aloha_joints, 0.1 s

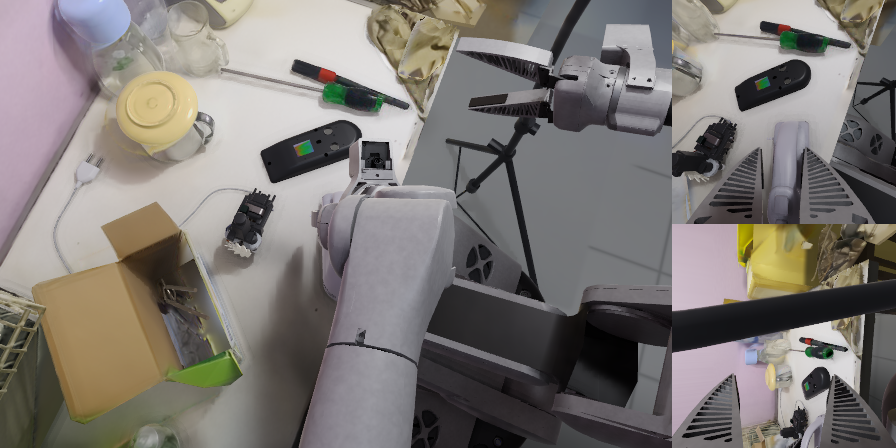R joints -152 17 14 -165 97 -21 -25, 368 -264 180, 94 -1 -34, -34 -3 -94, 119. L joints -10 32 101 -113 -111 59 32, 473 -42 77, 29 -24 -92, -90 -40 -18, 52. Camera 390 182 831, 11 -27 -96, -93 -37 0
[-0.176, 0.561, 1.756, -1.969, -1.932, 1.033, 0.565, 0.44, -2.662, 0.301, 0.237, -2.876, 1.685, -0.362, -0.439, 0.99]

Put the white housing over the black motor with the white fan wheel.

[-0.177, 0.557, 1.757, -1.968, -1.938, 1.033, 0.568, 0.09, -2.662, 0.301, 0.237, -2.876, 1.685, -0.362, -0.439, 0.99]
